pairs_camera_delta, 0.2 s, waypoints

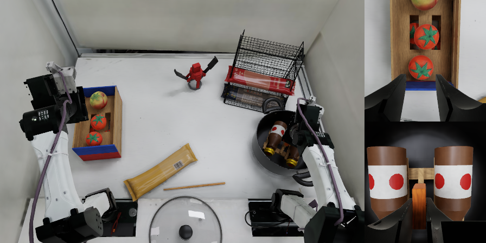R 406 59 928, 31 -10 95, 86 44 -23, 14. L -330 -30 791, -8 -26 96, 99 -9 6, 36. Camera 951, 1 -49 -87

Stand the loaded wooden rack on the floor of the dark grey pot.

R: position x=+3 y=-3 z=+5 rotation rx=+1.8 ry=+1.2 rz=-0.1 grip=-14 | L: position x=+0 y=+0 z=+0 grip=-1
